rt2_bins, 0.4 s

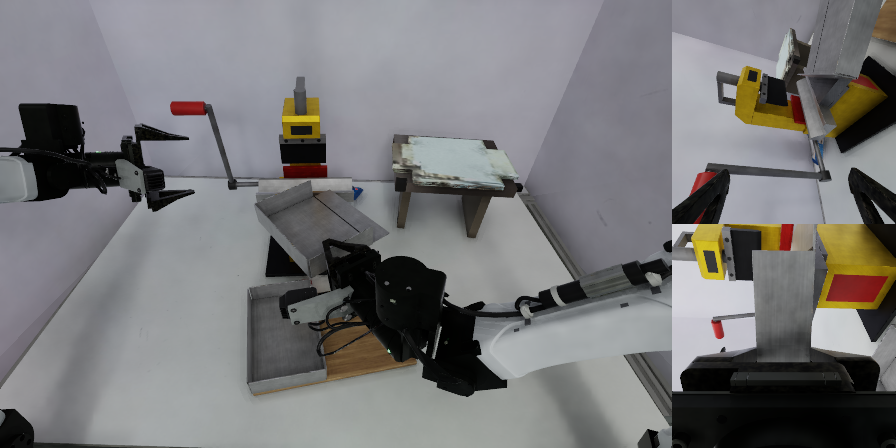R 279 12 203, 84 53 -11, -7 -10 -99, 40. L 431 280 266, 43 -88 -19, -34 4 -94, 94. Camera -85 3 589, 75 0 -66, 1 -100 1

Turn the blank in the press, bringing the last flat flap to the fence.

0 151 108 124 123 128 198 158 96 104 97 128 106 117 1
